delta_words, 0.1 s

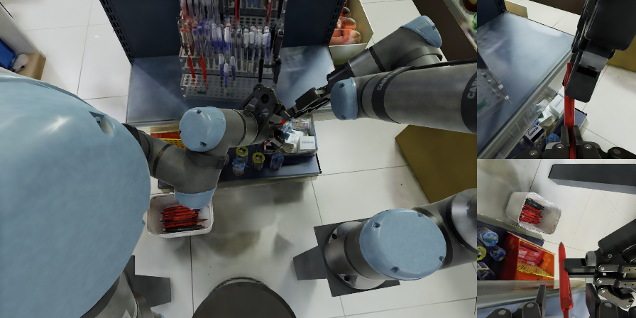R 143 591 400, -73 66 -16, -55 -71 -44, 43. L 102 619 376, 55 71 44, 63 0 -78, 7. Camera 1250, 0 91 42, 100 0 0

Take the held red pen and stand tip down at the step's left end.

R right 0 tipaway 0 open 1 L right 1 up 4 away 2 tipaway 0 close 7
